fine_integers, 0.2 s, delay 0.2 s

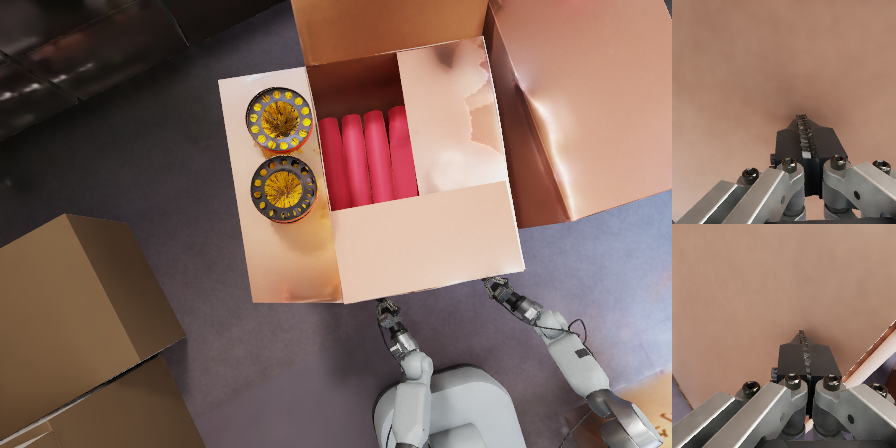R 539 -215 414, 77 51 -38, 63 -71 32, 0. L 565 159 428, 90 20 -38, 35 -84 40, 0. Camera 723 268 1794, 8 -2 -100, -24 -97 0
53905,-21472,41428,-22395,-11288,-16659,0,56455,15882,42764,23677,8195,16734,0

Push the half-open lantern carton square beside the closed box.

56171,-23211,43208,-22275,-11105,-17184,0,57831,13474,44524,23285,7943,16892,0
